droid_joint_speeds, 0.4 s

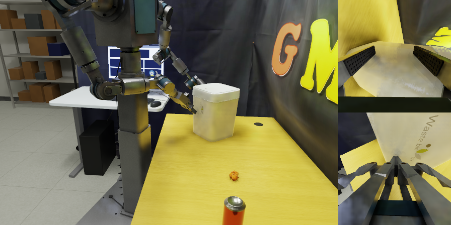R joints 109 -101 -144 -67 23 39 -18, 266 233 155, 32 69 -65, 91 -43 -1, 0. L joints -66 -58 97 -64 37 -53 -138, 406 426 138, 67 -65 -35, 31 -19 93, 93. Torso joints 248. Base. Camera 592 -1022 620, -34 88 -34, 93 36 0

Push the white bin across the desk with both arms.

[0.02, -0.02, -0.01, 0.04, 0.01, -0.02, 0.00, 1.00, 0.01, 0.00, -0.01, -0.01, -0.01, 0.01, 0.00, 0.01, 0.000, 0.000, 0.000, 0.000]
